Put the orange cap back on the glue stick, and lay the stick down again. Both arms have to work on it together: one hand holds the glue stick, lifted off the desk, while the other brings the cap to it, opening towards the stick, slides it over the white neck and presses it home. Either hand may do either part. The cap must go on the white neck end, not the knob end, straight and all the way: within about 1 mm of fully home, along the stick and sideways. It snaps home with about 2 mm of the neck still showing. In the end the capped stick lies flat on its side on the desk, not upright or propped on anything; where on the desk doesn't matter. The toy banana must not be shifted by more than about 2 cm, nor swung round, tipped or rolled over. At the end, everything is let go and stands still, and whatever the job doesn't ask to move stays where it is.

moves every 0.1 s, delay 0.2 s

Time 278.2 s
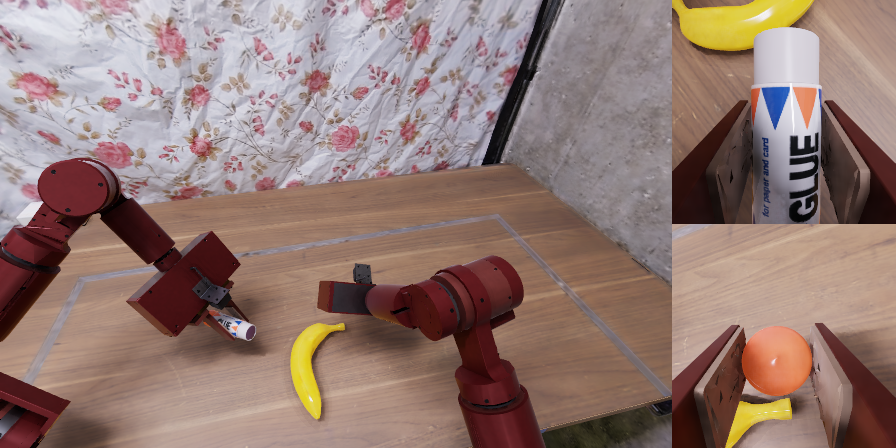C540 R502621343471573562595530509026e553617255 L457618323552583481458506409026e387593285 E500540

R484483490497500525490e510512490 L509497505498485494490
R482484489497500525490e513514490 L509497505497486494490
R481487488497499525490 L509498506497486494490
R478489487497500525490 L509498505498486494490
R479494489497500521490e508514481 L508499504498489495490
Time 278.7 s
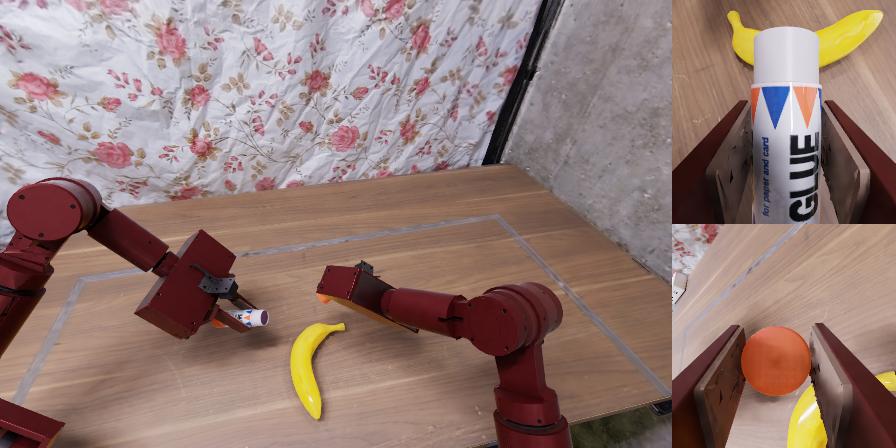C540 R493611338440554559570571507026e555622248 L462615326564576493485504401026e385600281 E500540

R480497491498500517490e514513489 L507499504498491496490
R486500495499500511490 L506499504499492497490
R488502495499500507490 L506500503499494498490
R490503497499500503490e511505502 L505500503499495498490
R491503497e515504509 L505499503499495498490
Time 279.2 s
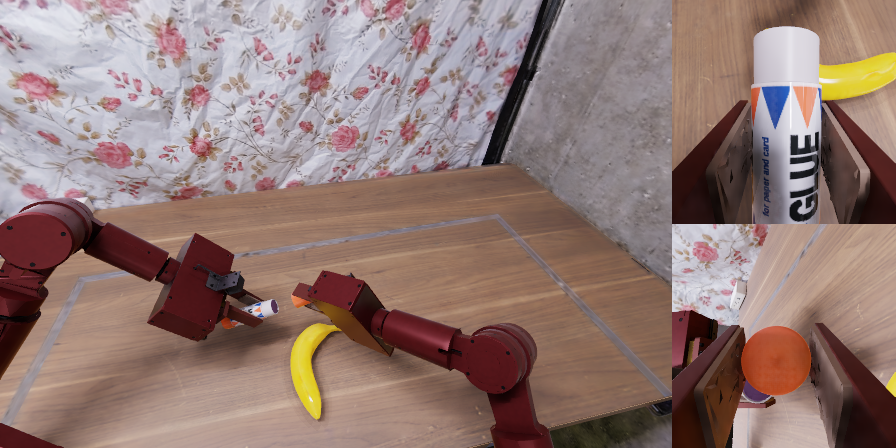C540 R483608333426534557545589505026e558628239 L466615329570571504504501400026e385606277 E500540

R497502500 L503499501500497499490
hold
hold
hold
hold
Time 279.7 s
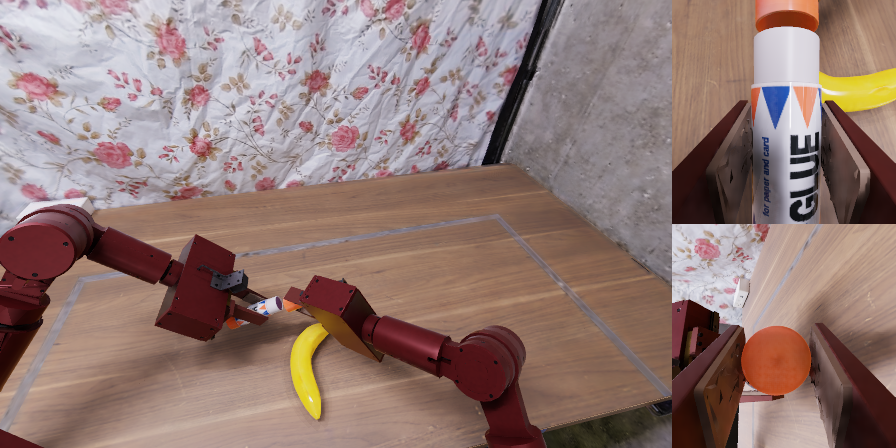C540 R480609332425533557543590504026e561629240 L467615329571570507510501400026e386607276 E500540

R498497500
R496495500501500501490
R495496500
R494499500e509501507
R494501499e511502509
R495503500
R494503499
